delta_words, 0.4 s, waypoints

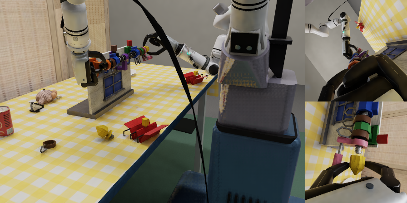R -28 198 1167, -85 49 -20, -50 -86 4, 27, tips -7 75 133, -6 125 140, -14 89 85, -32 88 81, -51 93 79. L -159 197 840, 56 15 82, -54 82 22, 22, tips 13 73 133, 16 119 139, 20 86 84, 37 87 77, 55 94 72. Camera 391, 0 35 93, 100 0 0

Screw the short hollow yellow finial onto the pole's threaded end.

R right 0 cw 1 close 27t500500500m500500500l500500500 L right 1 tipaway 0 close 19t500500500l500500500
